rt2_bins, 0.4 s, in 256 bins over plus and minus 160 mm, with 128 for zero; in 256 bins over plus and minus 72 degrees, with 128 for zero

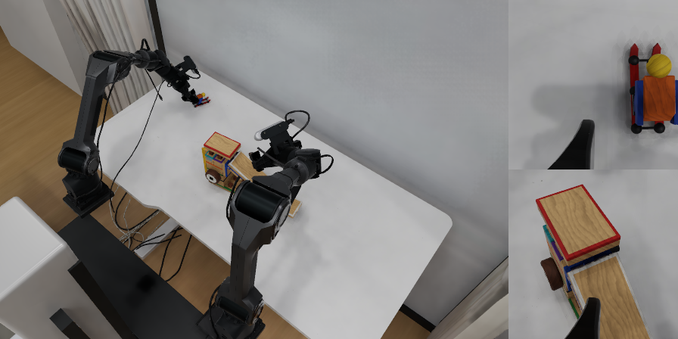R 359 -71 268, 22 78 -58, 96 -28 0, 77. L 520 427 68, 46 -17 -87, -35 -94 0, 84. Camera -242 -561 1182, 46 40 -79, 66 -75 0

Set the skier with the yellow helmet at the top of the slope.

0 128 128 128 128 128 128 58 128 128 128 128 128 128 38
